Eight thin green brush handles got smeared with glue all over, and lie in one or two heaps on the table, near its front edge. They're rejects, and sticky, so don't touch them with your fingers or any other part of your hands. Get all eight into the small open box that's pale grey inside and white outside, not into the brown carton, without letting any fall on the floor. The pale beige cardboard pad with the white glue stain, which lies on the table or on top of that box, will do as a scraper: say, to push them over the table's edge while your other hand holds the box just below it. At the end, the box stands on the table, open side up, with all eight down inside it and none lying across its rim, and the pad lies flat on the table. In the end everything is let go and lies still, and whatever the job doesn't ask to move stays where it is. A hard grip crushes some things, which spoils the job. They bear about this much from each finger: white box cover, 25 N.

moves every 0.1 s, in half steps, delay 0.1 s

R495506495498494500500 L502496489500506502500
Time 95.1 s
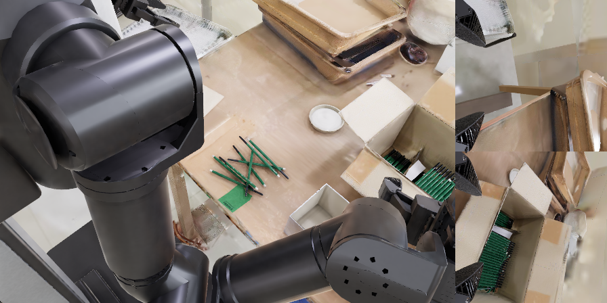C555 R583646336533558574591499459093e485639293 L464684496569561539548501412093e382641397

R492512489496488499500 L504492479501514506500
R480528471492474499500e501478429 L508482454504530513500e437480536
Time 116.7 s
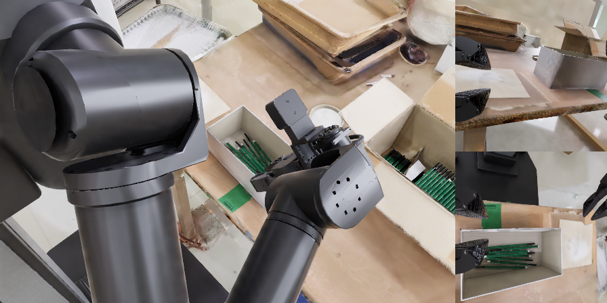C555 R517674359461582543574500567029e493621261 L455690417594534507470591472027e339602426

R505486493 L460456495
R502494498 L473472495
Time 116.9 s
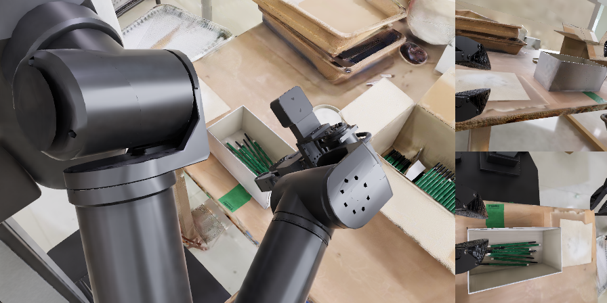C555 R519672358462582543574500567029e495620260 L449685417594534507469591472027e337596429

Re513486492 L488486500
Re513486492 L496498501
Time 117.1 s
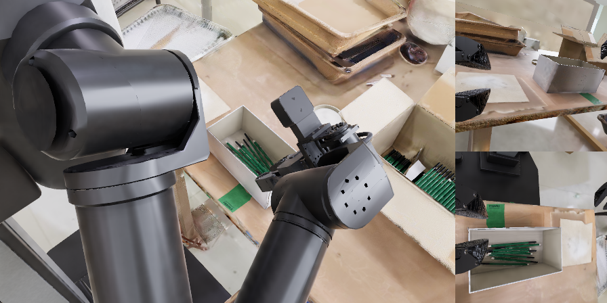C555 R519671358462582543575500567029e495619260 L447682416594534507469591472027e337592431

hold
hold
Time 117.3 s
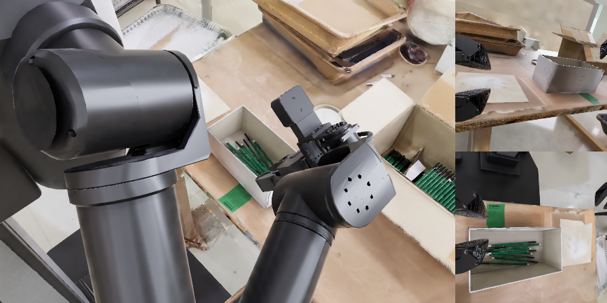C555 R519671358462582543574500567029e496618259 L447682416594534506469591472027e337592432

hold
hold
hold
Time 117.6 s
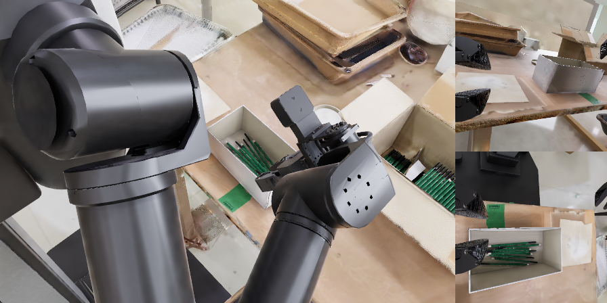C555 R519671358462582543574500567029e496618259 L447682416594534506469591472027e337592432

hold
hold
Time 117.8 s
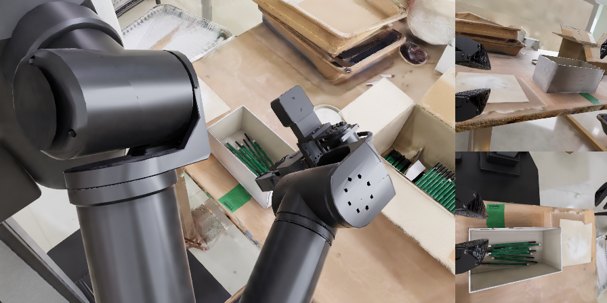C555 R519671358462582543574500567029e496618259 L447682416594534507469591472027e337592432

hold
hold
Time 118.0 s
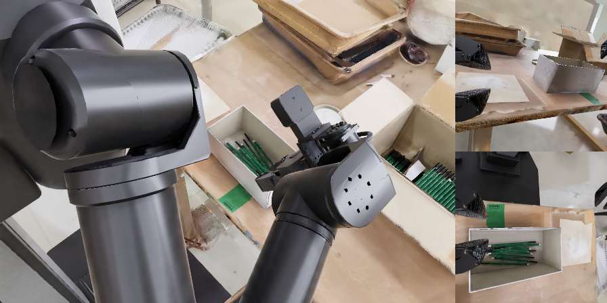C555 R519671358462582543574500567029e496618259 L447682416594534507469591472027e337592432

hold
hold
